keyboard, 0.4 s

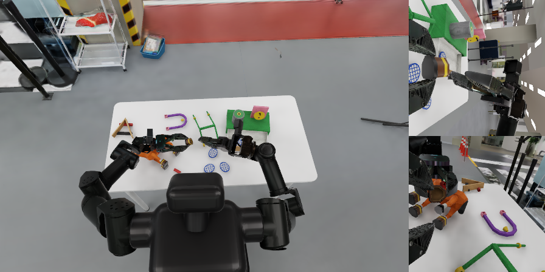R -9 1101 557, -79 50 35, 55 84 6, 52. L -84 1120 564, 98 13 12, 11 4 -99, 35. Camera 1280, 0 88 47, 100 0 0

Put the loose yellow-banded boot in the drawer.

R> a9 r6 s6 k1 q1 j3 L> x35
